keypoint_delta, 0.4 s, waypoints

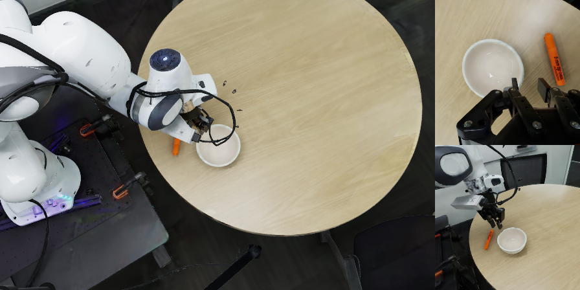R -62 1206 419, 15 98 -12, -86 19 46, 38. Camera 1316, 0 96 29, 100 0 0

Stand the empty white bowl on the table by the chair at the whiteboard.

R508554488506499504500500511
